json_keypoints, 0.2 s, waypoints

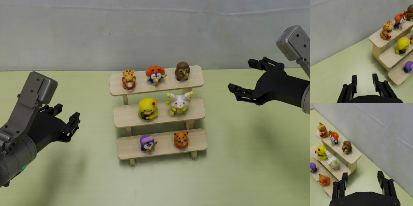R 523 -117 219, 60 63 -49, 74 -67 5, 62. L 477 233 179, 71 -37 -60, -48 -88 -3, 33. Camera 121 75 905, 46 -2 -89, -4 -100 0
{"right": {"points": [451.0, -192.9, 278.5, 492.9, -90.0, 217.3, 553.7, -144.8, 221.6]}, "left": {"points": [392.1, 277.1, 250.9, 464.7, 209.6, 178.4, 489.9, 255.7, 179.7]}}

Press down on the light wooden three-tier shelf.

{"right": {"points": [489.2, -181.2, 289.6, 507.5, -76.1, 221.8, 576.4, -115.7, 225.8]}, "left": {"points": [399.2, 246.6, 235.5, 470.4, 180.5, 163.2, 488.7, 207.9, 163.6]}}
